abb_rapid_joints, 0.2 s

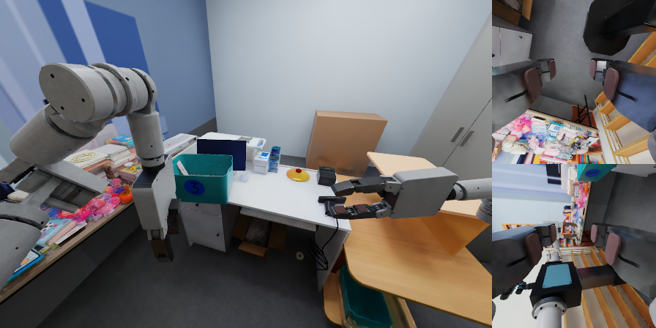R joints -25 10 17 -87 166 78 -7, 428 -278 424, 7 98 -20, -2 -20 -98, 83. L joints -15 82 -28 -95 -112 123 -17, 360 240 303, -1 9 -100, -99 -14 0, 83. Torso joints 274. Base. Head 0 30. Camera 52 -1 775, 86 1 -50, 1 -100 0
T_ROB_R: MoveAbsJ [-24.9,10.1,17.4,-87.0,165.8,78.3,-7.0], vmax, fine, tool0;
T_ROB_R: g_MoveTo 83.2;
T_ROB_L: MoveAbsJ [-15.0,81.9,-28.2,-95.0,-111.8,122.7,-16.5], vmax, fine, tool0;
T_ROB_L: g_MoveTo 83.0;
Set_torso [274.1];
Set_base [0.0,0.0,0.0];
Set_head [0.0,30.0];

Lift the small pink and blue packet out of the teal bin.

T_ROB_L: g_MoveTo 82.4;
Set_base [8.7,4.4,-0.2];
